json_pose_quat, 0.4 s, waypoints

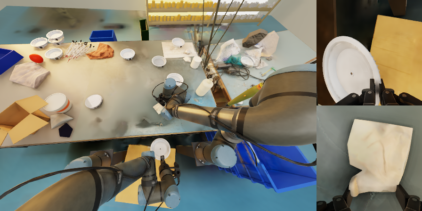R 432 -122 7, 0 0 -100, 74 67 0, 75. L -20 -57 -60, 37 2 -93, -93 -6 -37, 9. Camera 89 7 757, 40 -8 -91, -8 -100 5
{"right": {"position": [0.432, -0.122, 0.007], "rotation": [0.001, 0.404, 0.915, 0.001], "gripper": 0.075}, "left": {"position": [-0.020, -0.057, -0.060], "rotation": [0.137, -0.716, 0.671, -0.131], "gripper": 0.009}}

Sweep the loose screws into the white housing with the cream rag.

{"right": {"position": [0.427, -0.097, 0.007], "rotation": [0.000, 0.272, 0.962, 0.000], "gripper": 0.076}, "left": {"position": [-0.003, -0.057, -0.062], "rotation": [0.139, -0.717, 0.671, -0.130], "gripper": 0.000}}
